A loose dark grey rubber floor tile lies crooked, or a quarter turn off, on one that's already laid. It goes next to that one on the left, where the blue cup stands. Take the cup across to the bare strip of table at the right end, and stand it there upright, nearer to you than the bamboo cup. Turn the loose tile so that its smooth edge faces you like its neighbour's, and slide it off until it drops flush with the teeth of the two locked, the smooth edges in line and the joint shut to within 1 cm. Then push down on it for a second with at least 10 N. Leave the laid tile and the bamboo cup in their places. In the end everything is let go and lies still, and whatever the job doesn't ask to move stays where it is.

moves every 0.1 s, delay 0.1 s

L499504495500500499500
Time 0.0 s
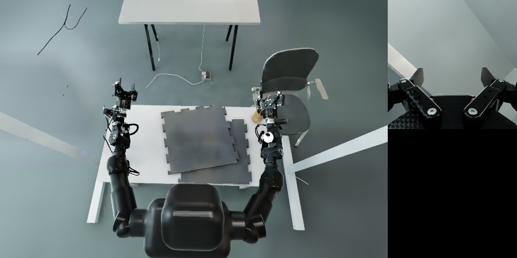C568 R600715398501469595567429477089e591729275 L409712410512468594451416478088e410720289

L498508490499499497500
L493517481498498495500
L490522474497498493500
L491521477497498494500
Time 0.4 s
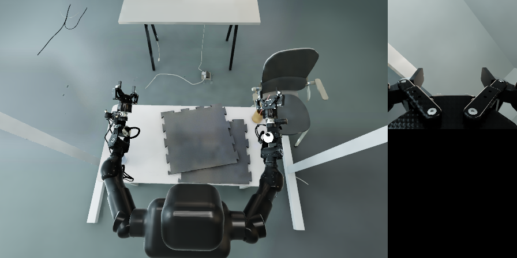C568 R600715398501469595567429477089e591729275 L409715404509468594446419478088e403722284

L491520476497498495500
L492522474497498493500
L490526471497498493500
L493519480498499495500e491515479
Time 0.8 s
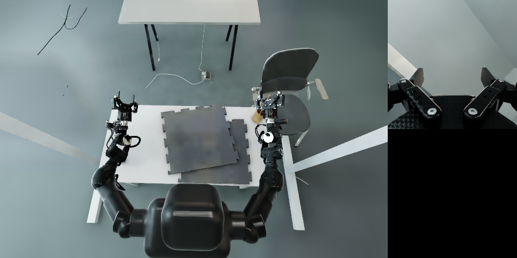C568 R600715398501469595567429477089e591729275 L406723394504471596439423480088e394726274

L493519480497498495500e493516478
L494525475496498493500
L494529471496498492500
L492518479498498495500
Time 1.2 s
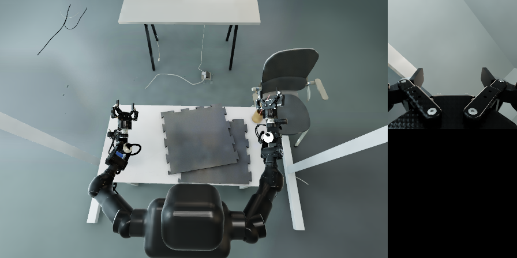C568 R600715398501469595567429477089e591729275 L403731385499475597433428481088e390731265

L494519480497498495500e498515478
L492520475497498493500e499518473
L494531471496498492500
L496524479497499495500
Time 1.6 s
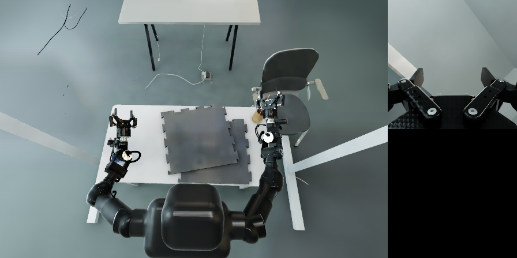C568 R600715398501469595567429477089e591729275 L400737376494478597428434481088e388736256

L496519480497499494500
L493519475497498493500e503514473
L492525471497497493500e505518468
L495525478497498494500
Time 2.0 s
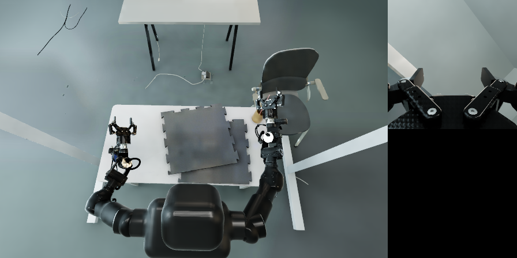C568 R600715398501469595567429477089e591729275 L397744367490482598423439481088e387739248

L497522479497499494500
L494520475498498492500
L492526471496497492500e509513468
L494518479497498495500e513515473
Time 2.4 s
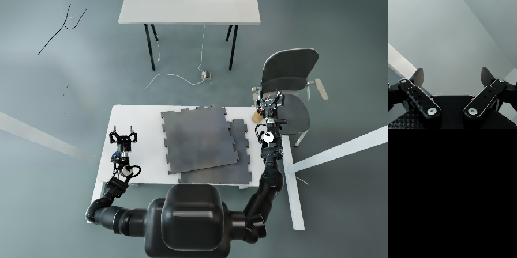C568 R600715398501469595567429477089e591729275 L395752358486486598418446481088e388742239

L496523477497498494500
L495524474497498492500
L493525471496497492500
L495517479497498495500e514510476
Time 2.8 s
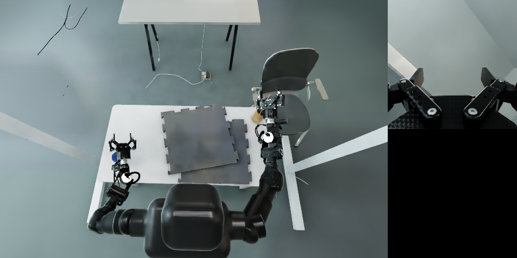C568 R600715398501469595567429477089e591729275 L393761348483492598414453481088e391745229

L495518479498498494500e518512475
L494525473497497491500
L494528470496498492500
L495517479498499495500e512503481
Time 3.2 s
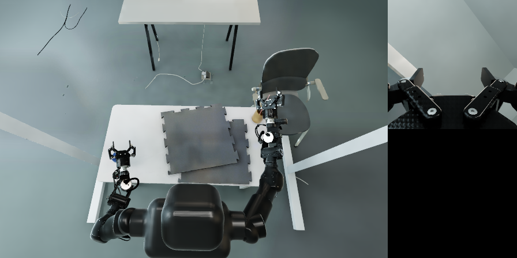C568 R600715398501469595567429477089e591729275 L390768339480497598410461480088e396747219

L495518479497498494500e515504480
L494523474497497492500
L494526470497497492500
L494518478497498495500
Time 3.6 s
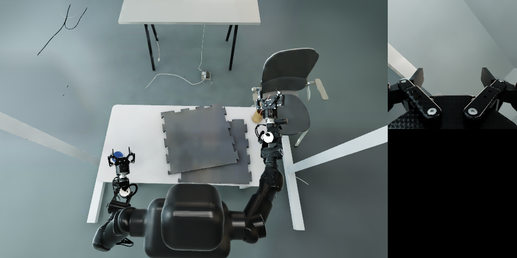C568 R600715398501469595567429477089e591729275 L388775330477502597407469479088e399747212

L494519478497498495500
L493520475498498493500e508497484
L492526470496497492500
L494519478497497495500
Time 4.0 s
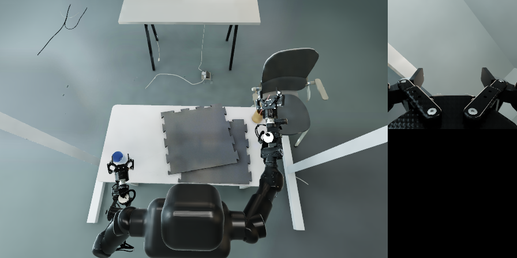C568 R600715398501469595567429477089e591729275 L385783321476507597405477478088e401746206

L494518479497498495500
L494521475497498493500
L491526470496497492500
L494518480498498495500
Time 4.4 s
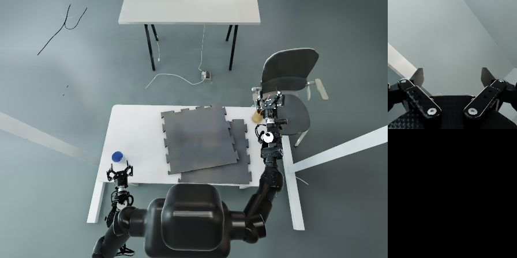C568 R600715398501469595567429477089e591729275 L383790311474513596404485476088e403744202

L494522488497498495500
L494529491497498492500
L494526492497498493500
L495521500498498494500
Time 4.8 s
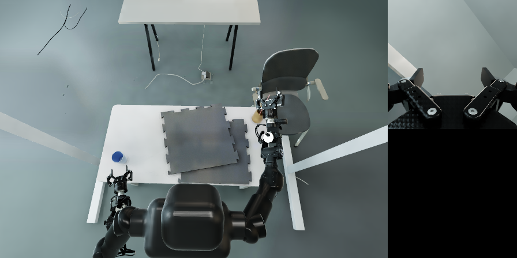C568 R600715398501469595567429477089e591729275 L380800306472520594404492474088e403744201

L496518506499498495500
L497515508499499496500
L498512506499499497500
L499510505
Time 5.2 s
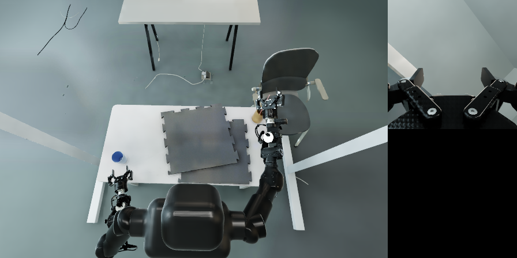C568 R600715398501469595567429477089e591729275 L378807307472524593404498472088e404747205

L500508504499499498500
L499506504
L499506504500500498500
L499507504
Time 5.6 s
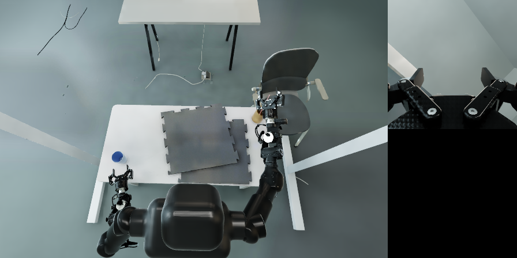C568 R600715398501469595567429477089e591729275 L377810309472526592404500471088e404749207

L499506504500499498500
L500504503
L501502501
hold
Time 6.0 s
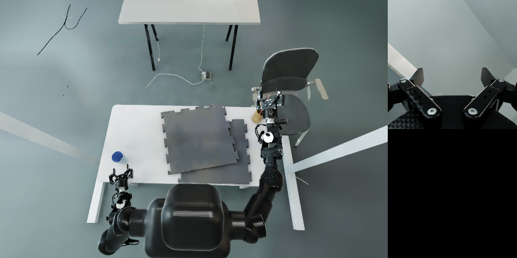C568 R600715398501469595567429477089e591729275 L377812310472526592405502470088e404750209

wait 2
L498505508498500499500
L495508516496500499500
L493506522
L492505522
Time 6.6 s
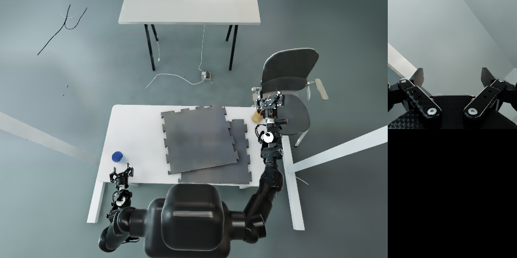C568 R600715398501469595567429477089e591729275 L376814314472530591405502470088e404751212

L494505519499500500500
L496504516
L496503512
L497503510
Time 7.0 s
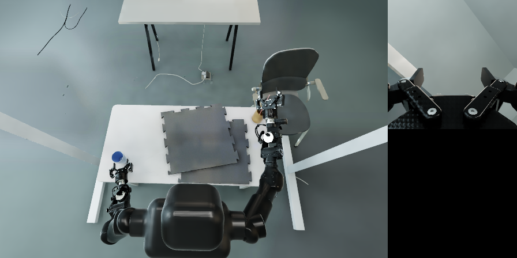C568 R600715398501469595567429477089e591729275 L374817321472531591405501470088e403753219

L498503509
L498502508
L498502507
L498502507499500499500
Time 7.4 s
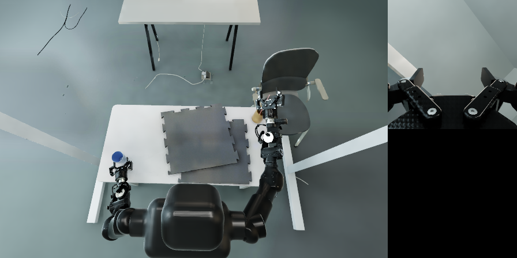C568 R600715398501469595567429477089e591729275 L372818324472531591405501470088e403754222

L499502506
L499500504500500500495
L499500502500500500495
L500500500500500500489
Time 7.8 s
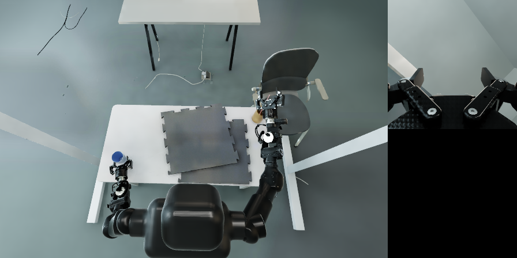C568 R600715398501469595567429477089e591729275 L372819326472532590405502470085e403755224

L500500500500500500489
L499500500500500500489
L499500500500500500489
L500500500500500500489
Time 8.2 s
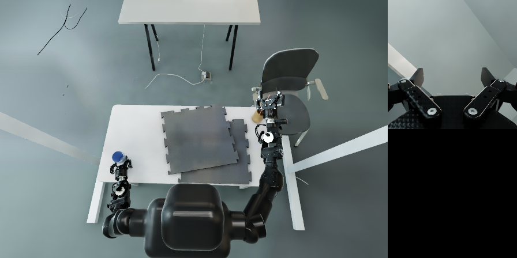C568 R600715398501469595567429477089e591729275 L372819326472532590405502470072e403755224

L500499500500500500489
L500499500500500500495
L500499500500500500495
L499500500500500500495
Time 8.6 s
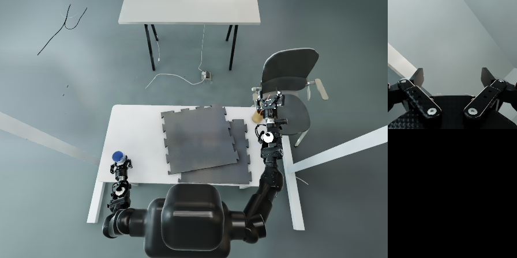C568 R600715398501469595567429477089e591729275 L372818326472532591405502470071e403755224

L499500500500500500505
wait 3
R496503497499499500500 L503495500500501500500
R493505493497497500500 L506489500500503500500
R486511485494494501500 L511479499500507501500
R482515479492492501500 L515472498500509501500
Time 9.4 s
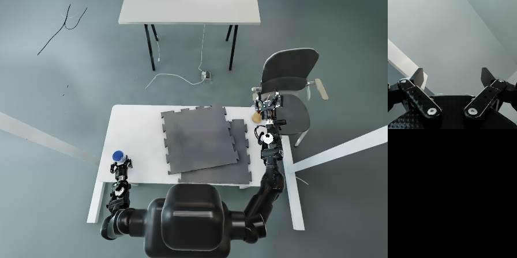C568 R597716397498473596568429481089e593730272 L375815326476532591404502474071e402753222

R486512484494494500500 L510478498500506501500
R487511484494495500500 L513483497500507500500
R481514480492492501500 L520482498500510500500
R478518477491491501500 L523479498500511500500
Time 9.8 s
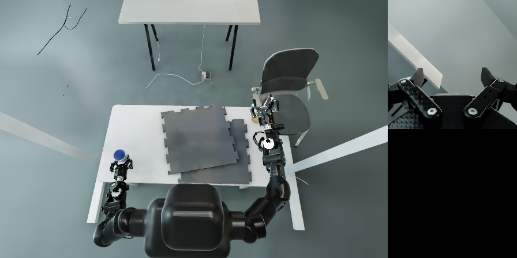C568 R590722390488482598570429496089e599732264 L381806326486532594401502485071e397748216

R479517477491492500500 L526486498500512500500
R478517477491491500500 L530492498500513501500
R479516477491491501500 L531495498500512501500
R479517477491491501500 L532495498500513500500
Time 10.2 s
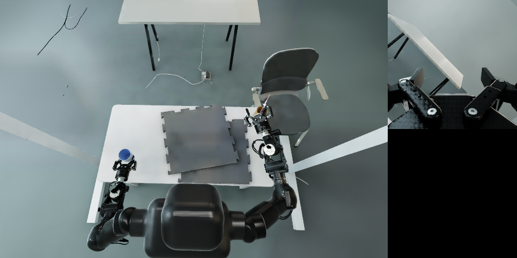C568 R580729380475495597571431515089e604731256 L392801325503532595400502502071e394743214

R478517477491491500500 L533497498500513500500
R479517477491492500500 L533497498500513500500
R478516477491491501500 L534497499500513500500
R478517477491491501500 L533497499501513501500
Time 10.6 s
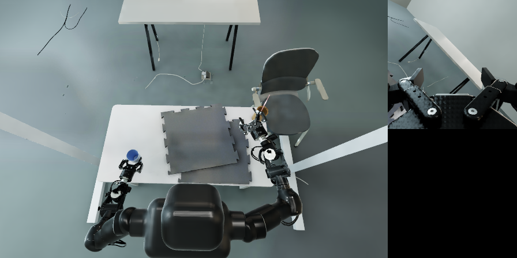C568 R570736371463507592569435533089e607729251 L406800323521532592402502521071e392742214

R479517477491492501500 L534496500501513500500
R478518477491491501500 L534496500500513500500
R477518477491491500500 L534496500501513500500
R477518477491491500500 L533496500501513500500
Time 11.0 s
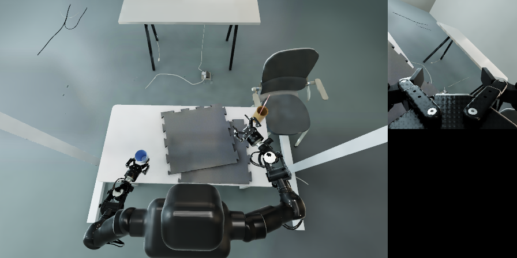C568 R560743362451518585564442550089e609728247 L420800322538532587408502539071e391741216

R477517476491491501500 L533496500500513500500e494498513
R478518477490491501500 L533496500500513500500e494499515
R478518477490491501500 L534495501501513500500
R477516478491491501500 L534496501501513500500
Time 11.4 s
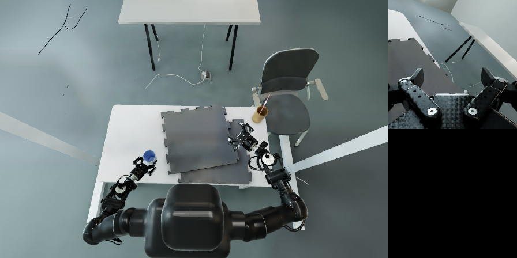C568 R550750352440528574558451565089e610726246 L434799321553533578417502556071e389741221

R477515477492491501500 L534496501501513500500
R477515477492491501500e502492505 L534496501501513500500
R476516477491491501500e501492507 L534496500501513500500
R478514478491491500500 L534496500501513500500
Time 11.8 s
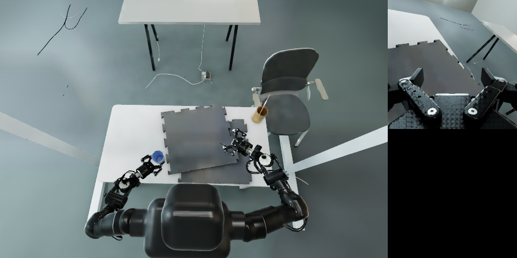C568 R540758343430536562549462578089e610725247 L448798320567532566429502571071e389743227

R477514478491491501500 L533496501501513500500
R475515478491491502500 L534496501501513499500e499501526
R475515478491491502500e497496512 L534496501501512499500e499500528
R476516478491491501500e498494513 L532495503501513501500
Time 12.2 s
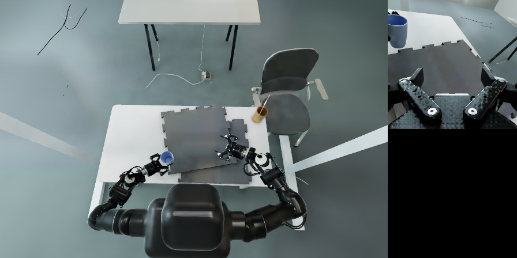C568 R530764333422542546538474589089e609726250 L462798318579532552444503583071e390744235

R479514480492491500500 L532494503501513500500
R477514479492491501500 L535494502501513499500
R476515478491491502500 L535496501501513500500e507500531
R478514480492492502500e494497516 L537495501501513500500e508497535
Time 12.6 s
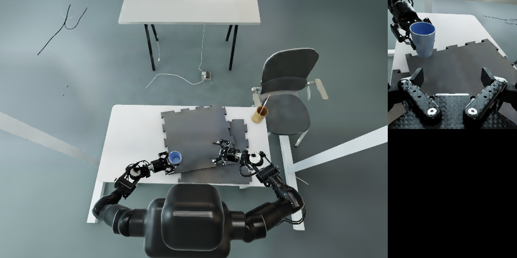C568 R521771324416546530526486595089e607726255 L475797317587532536461503592071e393746246

R481512483493493501500e495493516 L535494503502513500500
R486509488495494500500 L532493503502512499500
R490504493497497501500 L521496502501507499500
R494503495498498500500 L517497501500506500500e505492522
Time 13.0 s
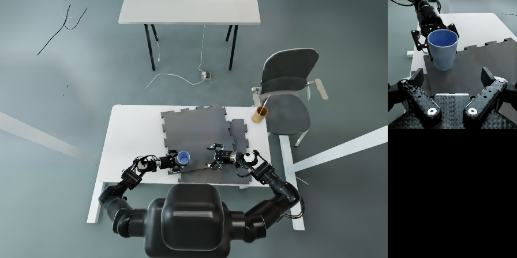C568 R514776317413547518517495598089e605725260 L487795317592532521477502597071e397746257

R495503496e499490509 L517499499500507500500e505490525
R496503496498499500500e499487510 L514495504502506500500
R499501499 L513496503501504500500
R498500500500499500500 L512498500500504500500
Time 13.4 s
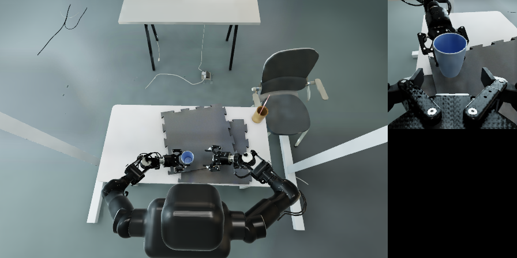C568 R512777315413547514515498599089e604723263 L493795316594532514485502599071e400743264

R498501499 L510499500501504500500e505492516
Re499491507 L509499500501503500500e504490517
Re499488508 L508497503501503500500
R502499502 L507497503501503500500
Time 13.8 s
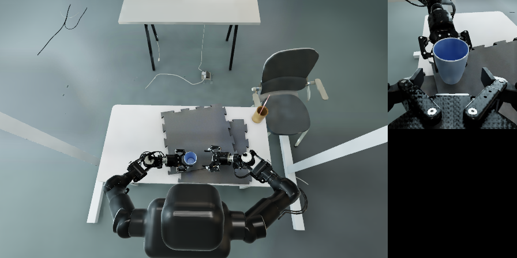C568 R511778314413547513515499599089e604722264 L496795316594532509490502599071e402742269

R501499502 L508499500
L505499500e502494509
L502500500e501494507
L499498503
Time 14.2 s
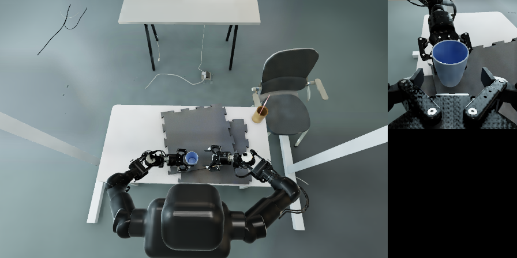C568 R511777315413547514515498599089e604720265 L499795315595532506492502600071e403741272

L500499502
hold
hold
hold
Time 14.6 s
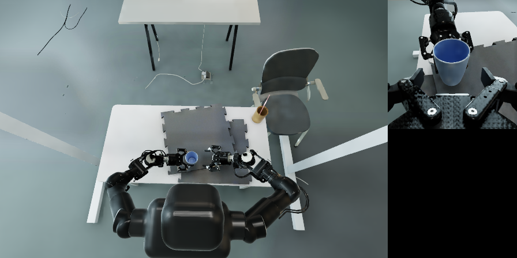C568 R511777315413547514515498599089e604720265 L498795316595532507492502600071e403740272

hold
R494502500
R488504501
R477509500
R472512500
R478508498e487502514
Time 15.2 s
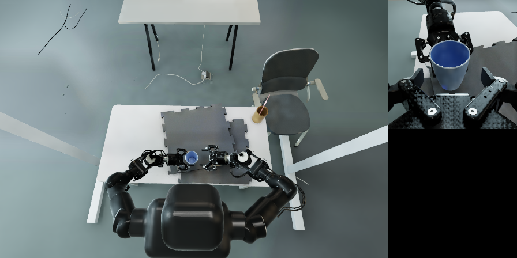C568 R505780316413547515516498599089e601722268 L498795316595532507492502600071e403740272

R483507499e488499514
R484506503
R484506501
R487506500
